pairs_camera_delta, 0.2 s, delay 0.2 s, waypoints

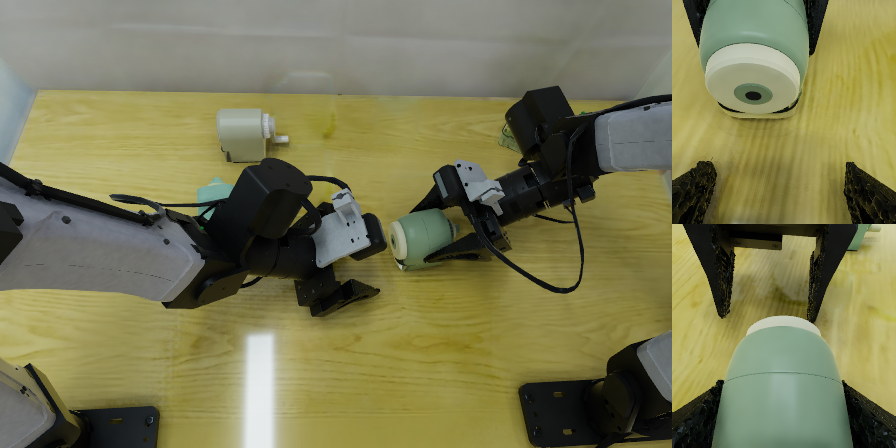R 115 13 605, -84 40 36, -23 -88 43, 63. L 33 52 607, 77 15 62, 21 86 -47, 78. Camera 590, 3 -46 -89

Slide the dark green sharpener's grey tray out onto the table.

R: position x=+1 y=+4 z=-1 rotation rx=-1.1 ry=+0.7 rz=-0.1 grip=-10 | L: position x=+9 y=-13 z=+1 rotation rx=+1.9 ry=+0.7 rz=-2.1 grip=+1
